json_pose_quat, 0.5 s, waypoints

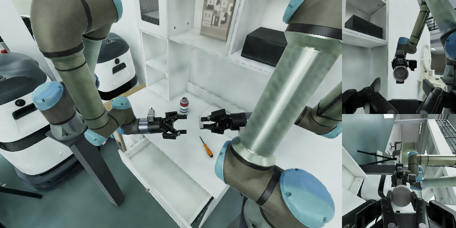R 247 -142 335, -36 92 -14, -5 13 99, 43. L 219 -75 322, 36 -92 14, -93 -36 0, 87. Camera -261 -226 870, 65 31 -70, 43 -90 0
{"right": {"position": [0.247, -0.142, 0.335], "rotation": [0.119, 0.139, -0.742, -0.645], "gripper": 0.043}, "left": {"position": [0.219, -0.075, 0.322], "rotation": [0.426, 0.541, -0.371, 0.623], "gripper": 0.087}}

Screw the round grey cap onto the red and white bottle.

{"right": {"gripper": 0.003}, "left": {"position": [0.276, -0.064, 0.290], "rotation": [0.382, 0.577, -0.353, 0.630]}}
